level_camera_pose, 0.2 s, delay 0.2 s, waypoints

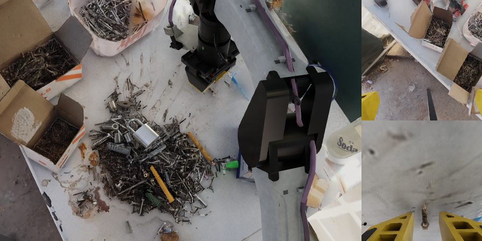R 207 699 358, 18 96 -20, 74 0 68, 24. L -272 390 368, 13 86 50, 97 1 -26, 94. Camera 718, 20 92 35, 98 -21 0
R552675339518596480574500568024 L432597342513586550597501474094

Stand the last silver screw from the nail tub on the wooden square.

R552677339519596480574500568024
